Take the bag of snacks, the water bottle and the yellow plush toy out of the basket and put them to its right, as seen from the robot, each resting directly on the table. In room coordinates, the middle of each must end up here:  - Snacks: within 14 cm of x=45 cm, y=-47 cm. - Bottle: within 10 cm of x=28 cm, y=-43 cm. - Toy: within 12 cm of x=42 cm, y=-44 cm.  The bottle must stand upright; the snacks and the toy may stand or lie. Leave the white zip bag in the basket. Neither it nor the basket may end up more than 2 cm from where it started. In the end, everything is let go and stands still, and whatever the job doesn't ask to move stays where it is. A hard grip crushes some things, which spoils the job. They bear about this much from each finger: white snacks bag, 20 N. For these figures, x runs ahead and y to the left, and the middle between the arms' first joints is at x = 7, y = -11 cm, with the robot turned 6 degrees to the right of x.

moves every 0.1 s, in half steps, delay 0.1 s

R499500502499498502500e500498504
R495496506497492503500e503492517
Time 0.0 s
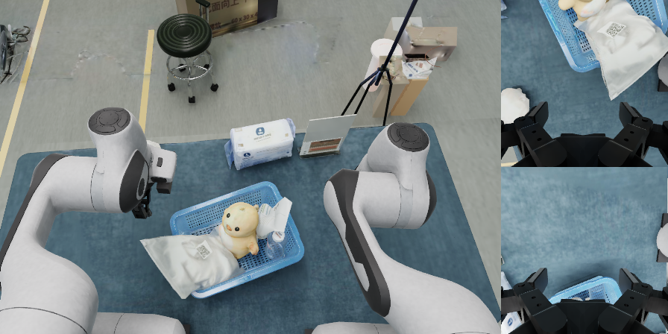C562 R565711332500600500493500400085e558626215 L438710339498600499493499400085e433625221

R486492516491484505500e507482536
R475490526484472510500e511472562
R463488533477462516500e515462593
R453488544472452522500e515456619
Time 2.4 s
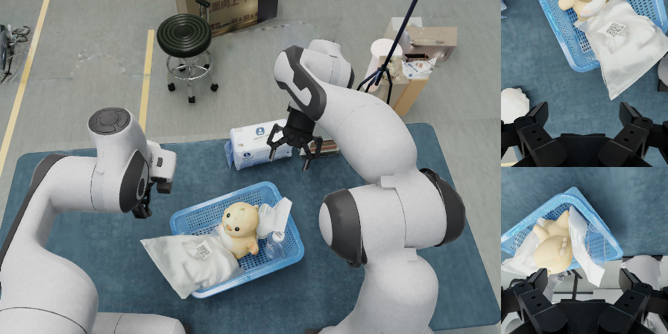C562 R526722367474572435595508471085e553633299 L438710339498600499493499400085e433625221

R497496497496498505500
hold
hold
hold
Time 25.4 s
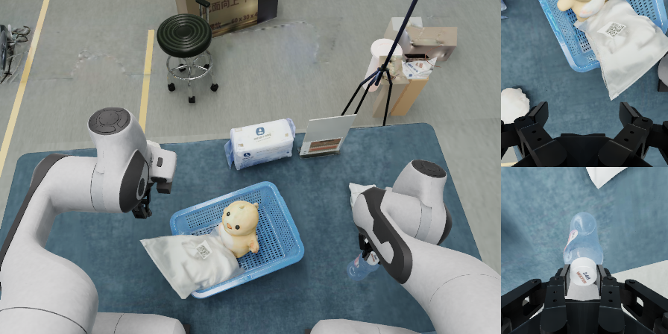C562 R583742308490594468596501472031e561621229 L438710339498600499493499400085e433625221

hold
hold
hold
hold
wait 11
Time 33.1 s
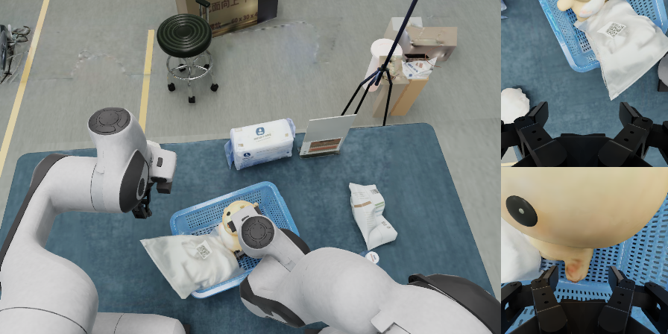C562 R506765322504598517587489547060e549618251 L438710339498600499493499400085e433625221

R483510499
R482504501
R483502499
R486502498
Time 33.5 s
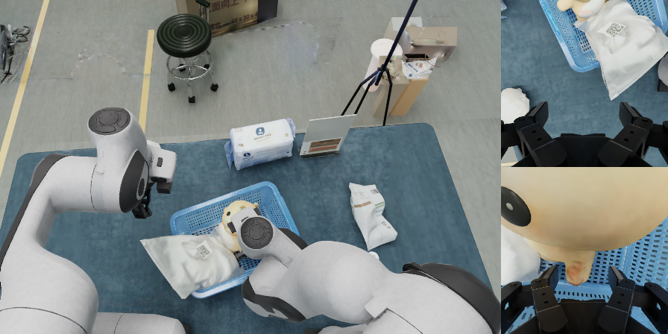C562 R505765322504599517588489547060e548618253 L438710339498600499493499400085e433625221

R488504497
R494504499
hold
hold
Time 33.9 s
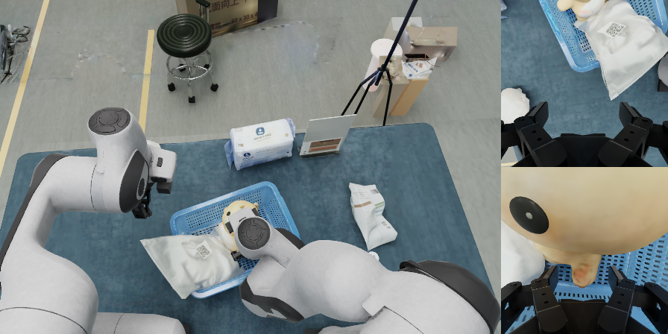C562 R504766322503599516588490545060e548619254 L438710339498600499493499400085e433625221

hold
hold
hold
hold
R501498498500500500460
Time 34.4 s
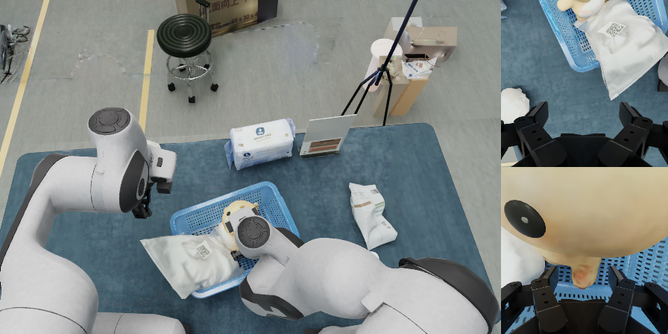C562 R504766322503599516589490545060e548619255 L438710339498600499493499400085e433625221

R501498498500500500460
R501498498500500500460
R501498498500500500460
R501498498500500500462
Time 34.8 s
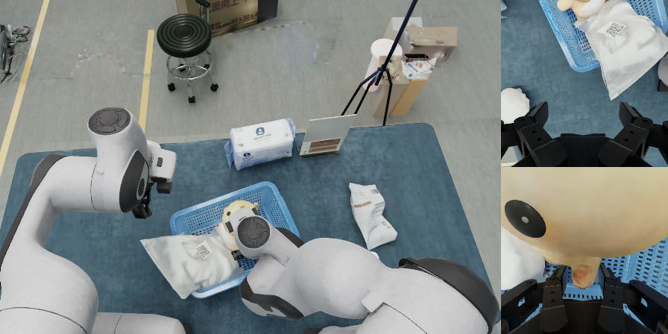C562 R504766322503599516589490545028e548619255 L438710339498600499493499400085e433625221

R501498498500500500472
R501498498500500500482
R501498498500500500485
R501498498500500500485
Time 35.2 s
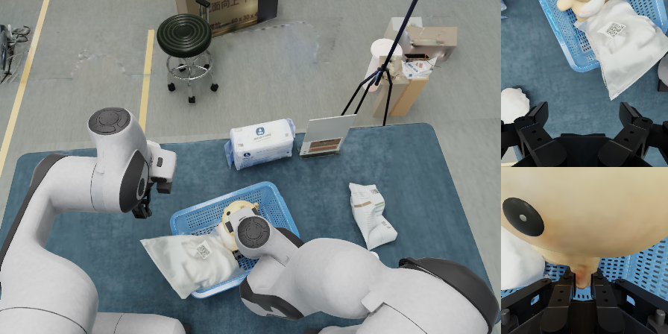C562 R504766322503599516589490545014e548619255 L438710339498600499493499400085e433625221

R501498498500500500486
hold
hold
hold
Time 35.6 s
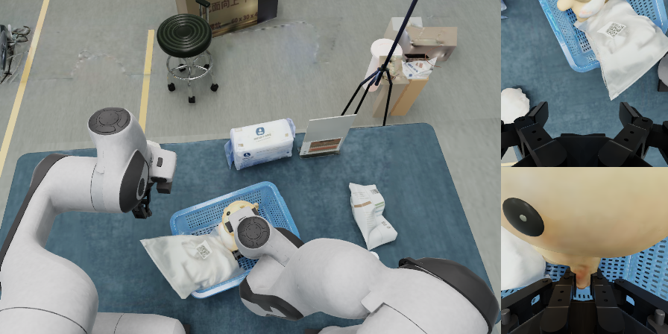C562 R503766322503599516589490545014e548619255 L438710339498600499493499400085e433625221

hold
R504480500
R504460502
R504420502
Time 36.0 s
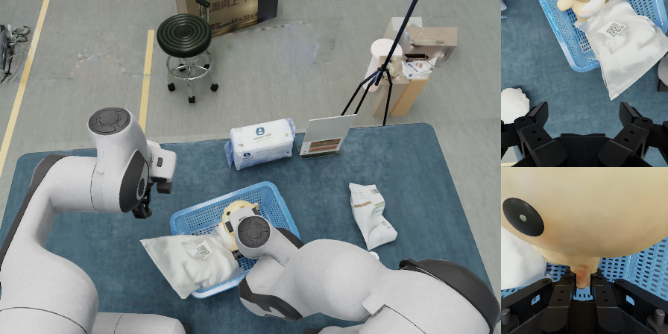C562 R503765322503599515589491545014e549619251 L438710339498600499493499400085e433625221

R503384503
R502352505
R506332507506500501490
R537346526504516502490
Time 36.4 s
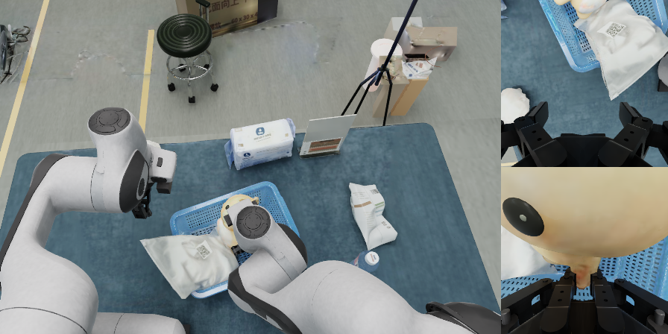C562 R503748322503599514589491545014e556620236 L438710339498600499493499400085e433625221

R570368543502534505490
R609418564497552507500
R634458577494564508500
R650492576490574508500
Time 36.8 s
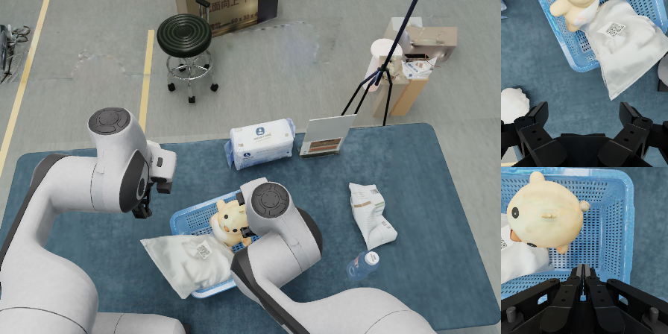C562 R514731329501599515596495527001e563623222 L438710339498600499493499400085e433625221

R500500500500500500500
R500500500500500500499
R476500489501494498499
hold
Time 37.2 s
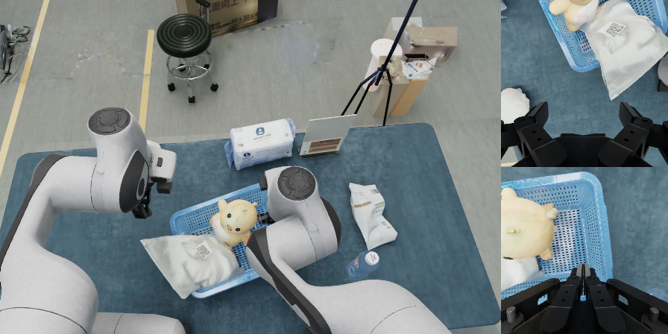C562 R518730330499599513598498522001e563623221 L438710339498600499493499400085e433625221

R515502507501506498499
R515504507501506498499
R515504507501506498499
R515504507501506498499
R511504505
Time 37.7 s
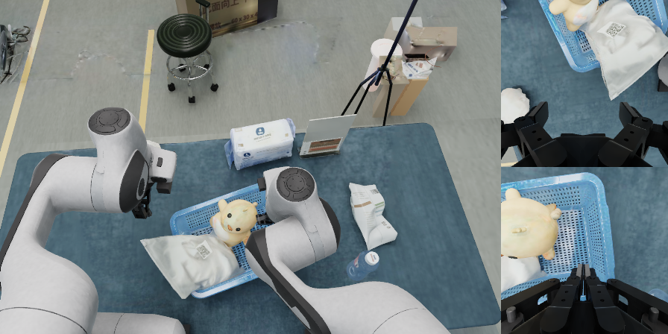C562 R519730331500599513598498520001e563623221 L438710339498600499493499400085e433625221

R505502503
hold
hold
hold
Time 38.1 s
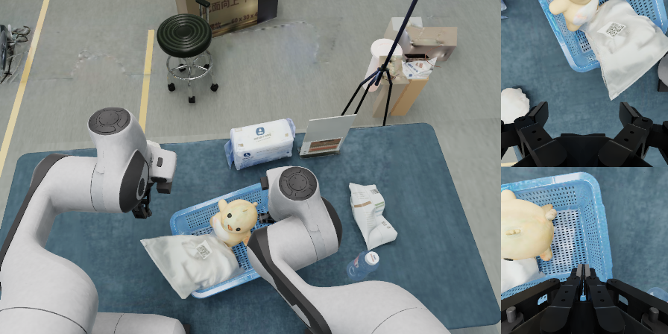C562 R520730331500599513598498518001e562623221 L438710339498600499493499400085e433625221

R484516492507494494540
R470530484512488488540
R443558467524476480540
R420582454533468476540
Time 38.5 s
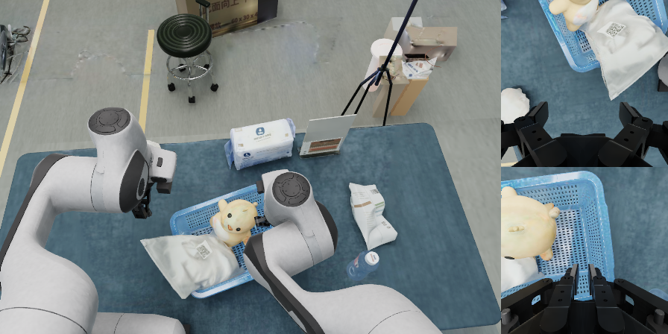C562 R517733329504598518597492522022e560624221 L438710339498600499493499400085e433625221

R412610457537466477538
R413630469536468484529
R437630493528476493519
R456626515516486503510
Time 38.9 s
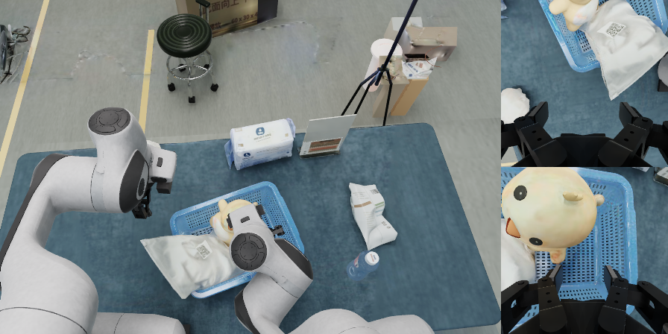C562 R505751324512590542590472534060e546624225 L438710339498600499493499400085e433625221

R468610527507492510500
R470594532503496512500e361520606
R466576531501496512500e379528585
R465562528502496510500e395534566
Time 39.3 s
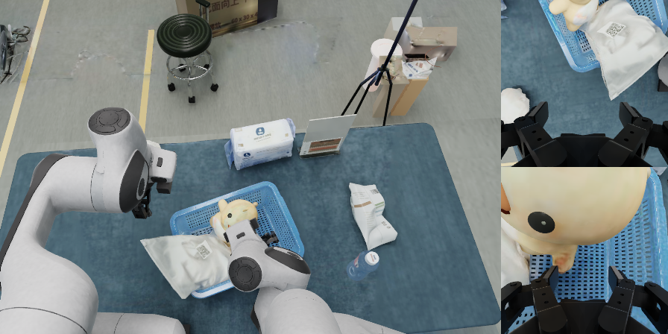C562 R505764327510589545590472535060e530626234 L438710339498600499493499400085e433625221

R468536523503496508500
R472512518504498506500
R473496516505498504500
R473492512505496504500
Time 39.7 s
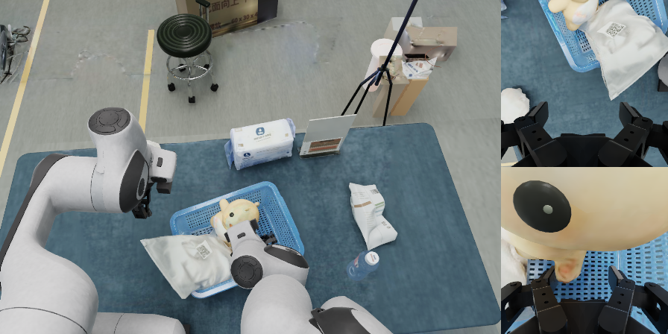C562 R504770328509589544590474535060e520629240 L438710339498600499493499400085e433625221

R473490512505496504500
R475490511505496504500
R480492510
R488494508
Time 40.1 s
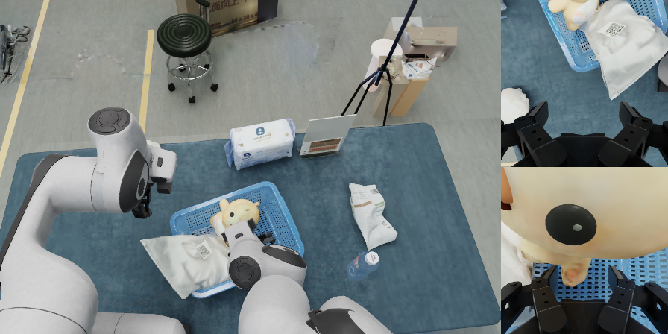C562 R502769329507589546590475536060e520629240 L438710339498600499493499400085e433625221

R496498505
hold
hold
hold
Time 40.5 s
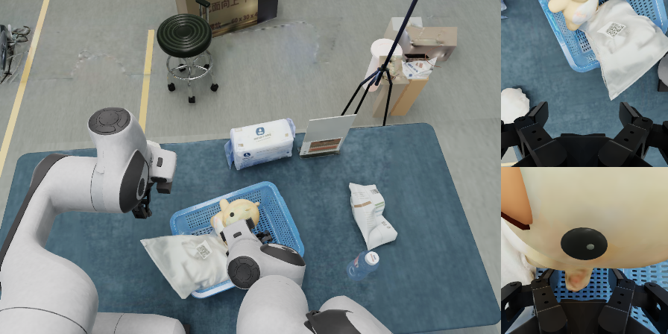C562 R501769330506588546590475536060e519629240 L438710339498600499493499400085e433625221

hold
R493502497500500500460
R485504493500500500460
R487502494500500500460
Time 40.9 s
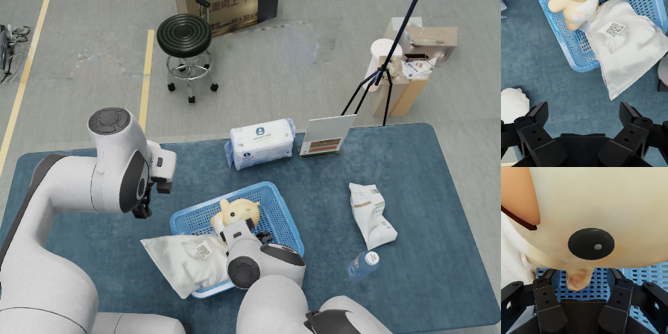C562 R500769329506588546590475536048e519629240 L438710339498600499493499400085e433625221

R492502498500502500460
R499500502500502500463
R501498503498502499473
R499498502498500499481
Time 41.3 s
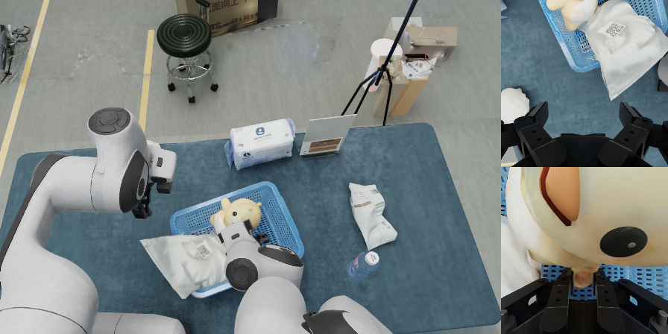C562 R499769329506588546590475536018e519630239 L438710339498600499493499400085e433625221

R499498502498500499483
R499500502498500499484
R499500502498500499484
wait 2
R502480496496502498490
R505462494493502497490
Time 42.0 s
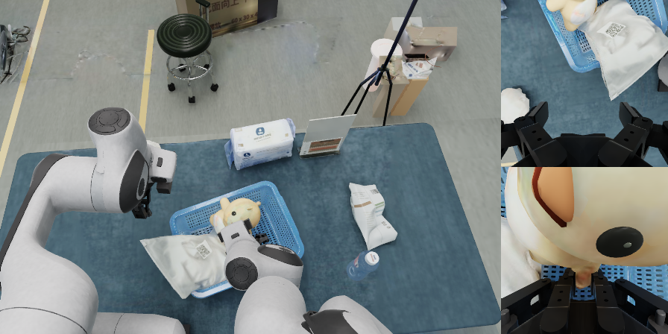C562 R499769329506588546590475535016e522628239 L438710339498600499493499400085e433625221

R506434487489502495490
R506418478485502495490
R506402472478502485490e654458461
R510388469472502479490e640474444
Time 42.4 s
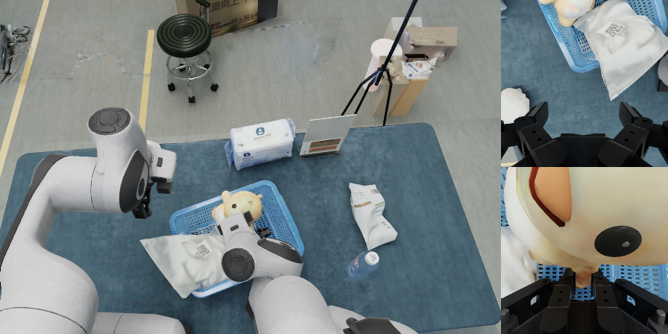C562 R502756330513590542590471534015e536623235 L438710339498600499493499400085e433625221

R513372473471502471490e617490437
R512356479472502470490
R538370504478516477490
R568394525480532486490
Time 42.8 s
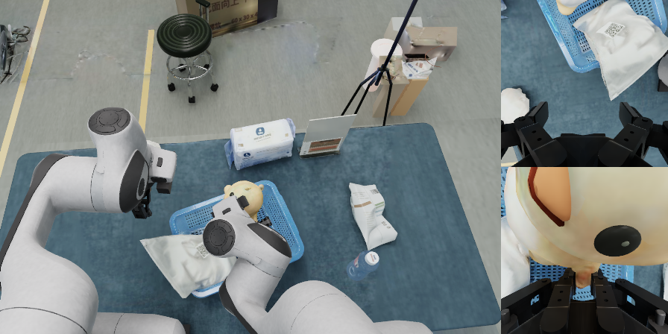C562 R505739329528591530586462534015e548621231 L438710339498600499493499400085e433625221

R602438542481548498490
R622474552484560506490
R634498548486566511490
R635512538487570514490
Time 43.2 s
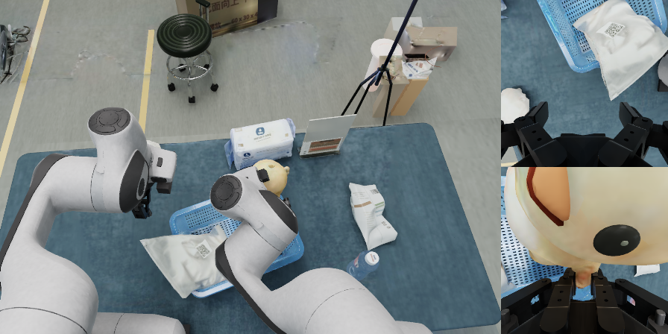C562 R523730338535592516592463512015e549621231 L438710339498600499493499400085e433625221

R633520522488572516490
R630524509491574516490
R621550501491568514490
R612572496491562514490
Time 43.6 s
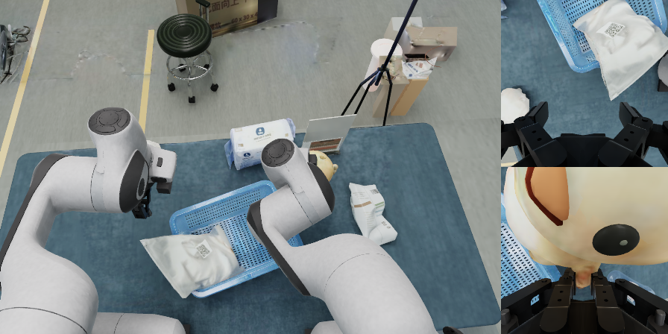C562 R546733342532595499593468480015e548620239 L438710339498600499493499400085e433625221

R576606493495544511490
R546632495498526508490
R519632498500512504490
R505620498501506503490
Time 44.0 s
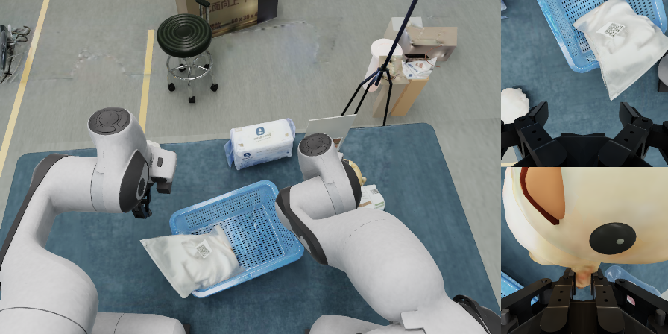C562 R558747341528596490589471465015e551618250 L438710339498600499493499400085e433625221

R496598500
R492582503
R488566501
R489556499
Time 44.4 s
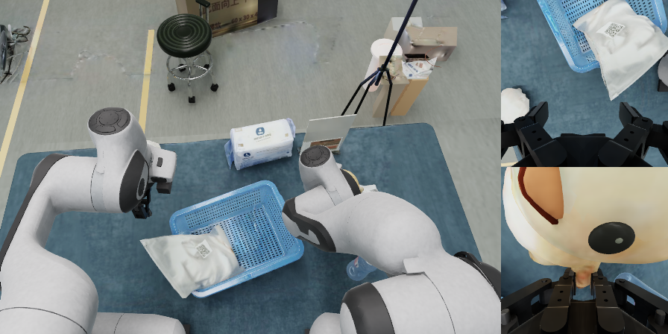C562 R559760341527596488588470464015e554619262 L438710339498600499493499400085e433625221

R487540499
R489526499
R488514501
R488508501506500501490
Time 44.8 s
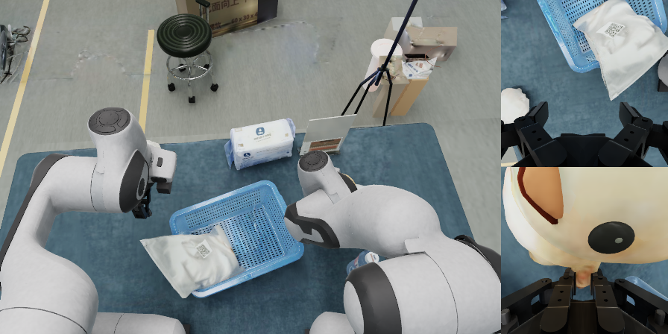C562 R559764341527596488588471464015e556619267 L438710339498600499493499400085e433625221

R490506502506500501490
R492506498
R495506496
R498506495
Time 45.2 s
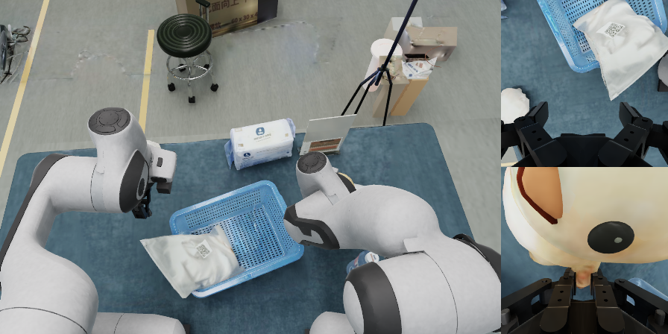C562 R558764342527596490588472463015e556619267 L438710339498600499493499400085e433625221

R500504496
hold
hold
hold
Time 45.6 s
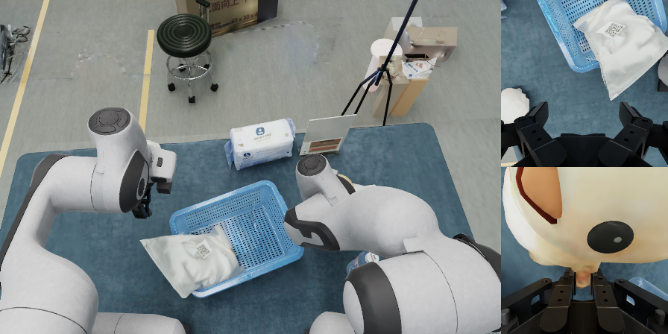C562 R558765341527596491588472463015e556619268 L438710339498600499493499400085e433625221

hold
R500504500
R500510500
R500510500
R500508500
R500504500
hold
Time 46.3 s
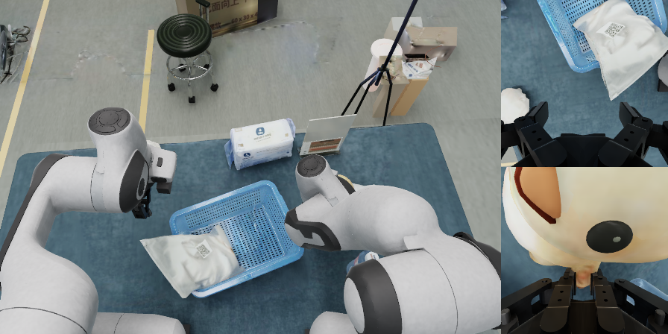C562 R558766341527596491588472463015e556620268 L438710339498600499493499400085e433625221

R500502500500500500540
R500502500500500500540
R500502500500500500540
R500502500499500502536
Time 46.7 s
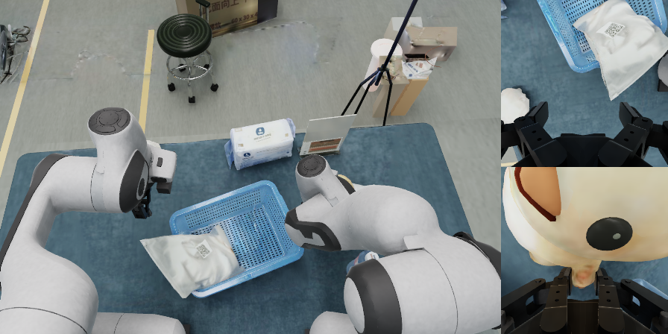C562 R558766341527596491588472463034e556620268 L438710339498600499493499400085e433625221

R500502500499500502526
R500502500499500502517
R498502499500500500508
hold
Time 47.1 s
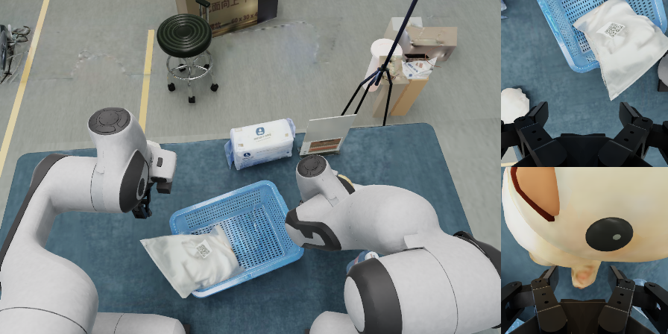C562 R558766341527596491588472463060e556620268 L438710339498600499493499400085e433625221

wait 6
R494482499
R488464501498500499500
R478430501
R470398499496500500500
R466368498
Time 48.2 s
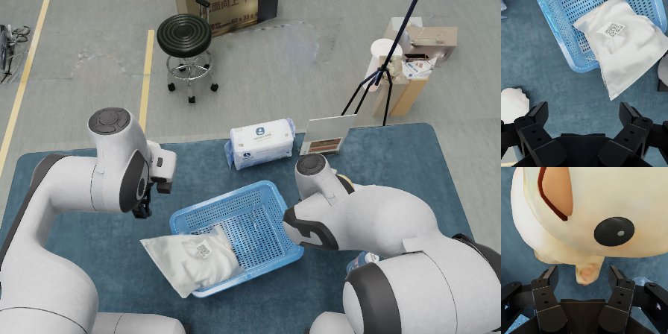C562 R555760342526596490588473462061e554619262 L438710339498600499493499400085e433625221

R463352494
R460348491496498500500
R460352486495498502500
R463370485494498504500
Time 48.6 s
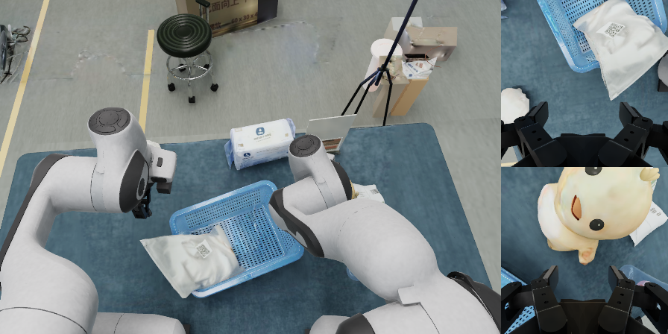C562 R550742343527596490588471461061e550618250 L438710339498600499493499400085e433625221

R465388484493498506500
R472414485493498506500
R477434483490498507500
R482458483490498507500
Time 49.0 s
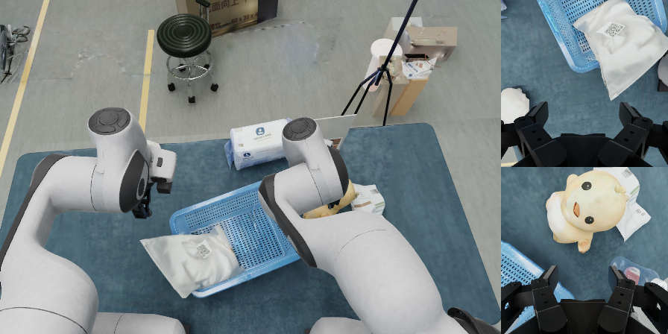C562 R547728344528596491587471461061e548619242 L438710339498600499493499400085e433625221

R486474483490498507500
R488484483492498507500
R488488483492498507500
R488488483492496507500
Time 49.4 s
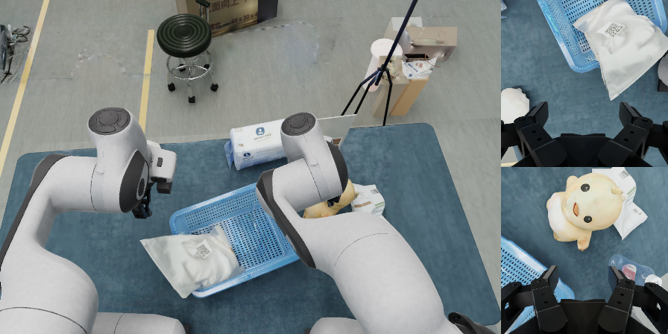C562 R547727344528596490587470461061e548619241 L438710339498600499493499400085e433625221

R488488483492496507500
R491488487495498506500
R495490491
R498494495
